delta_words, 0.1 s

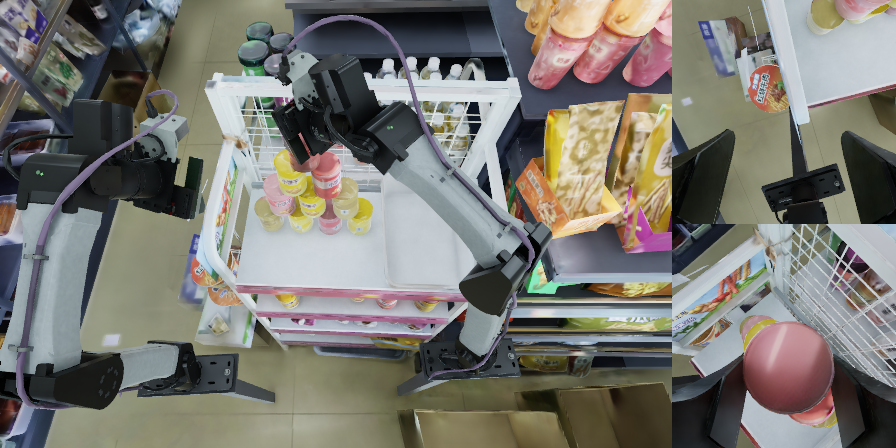R -73 540 471, -62 51 60, 70 0 72, 63. L -298 582 357, 17 82 54, 95 1 -30, 86. Camera 896, -1 89 46, 100 1 0

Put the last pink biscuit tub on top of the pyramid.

R right 4 near 3 tipaway 1 close 11 L right 0 tipaway 0 open 1
